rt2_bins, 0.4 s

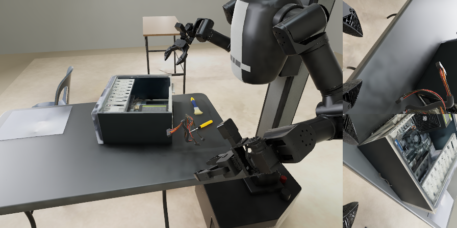R 312 -430 200, 62 41 -66, 58 -81 4, 92. L 343 363 107, 48 -56 -67, -79 -61 -6, 73. Camera 549 900 709, -15 -82 -55, -98 18 0

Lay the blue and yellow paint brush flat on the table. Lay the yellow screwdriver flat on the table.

0 116 135 121 123 132 144 0 121 111 127 136 133 100 71
